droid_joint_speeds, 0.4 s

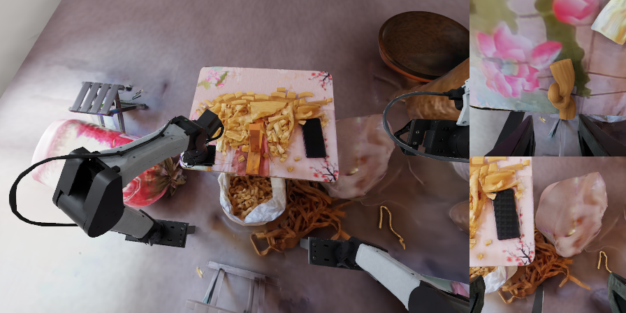R joints -14 76 99 -85 -6 -11, 271 -356 323, 49 -1 -87, -1 -100 1, 98. L joints -28 100 62 -54 -2 -31, 256 179 43, -2 4 -100, 5 -100 -4, 37. Camera 55 5 731, 32 9 -94, 11 -99 -5

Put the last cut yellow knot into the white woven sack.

[0.00, 0.00, 0.00, 0.00, 0.00, 0.00, 0.00, 0.02, 0.05, 0.05, -0.01, 0.00, -0.02, 0.62]
